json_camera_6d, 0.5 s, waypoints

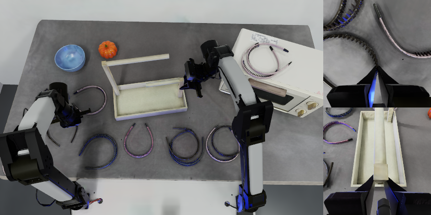R 82 -86 935, -64 38 67, -14 -91 38, 15. L -357 69 962, 0 39 92, 95 -28 12, 3. Camera 929, -1 -38 -93
{"right": {"position": [0.082, -0.086, 0.935], "rotation": [-0.753, -0.156, -0.639, -0.137, -0.913, 0.384], "gripper": 0.015}, "left": {"position": [-0.357, 0.069, 0.962], "rotation": [-0.305, -0.877, 0.370, 0.952, -0.280, 0.122], "gripper": 0.003}}

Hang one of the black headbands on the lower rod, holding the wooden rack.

{"right": {"position": [0.082, -0.087, 0.935], "rotation": [-0.756, -0.159, -0.635, -0.130, -0.914, 0.384], "gripper": 0.000}, "left": {"position": [-0.352, 0.043, 0.902], "rotation": [-0.296, -0.886, 0.358, 0.955, -0.280, 0.097], "gripper": 0.000}}
